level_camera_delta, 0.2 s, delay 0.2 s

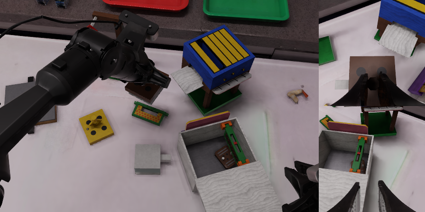R 248 558 197, -34 60 72, 90 0 43, 19. L -30 539 412, 30 82 49, 85 0 -52, 13. Camera 752, 0 86 51, 100 0 0

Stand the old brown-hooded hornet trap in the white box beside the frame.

R500500500500500500501 L549493447498528500487
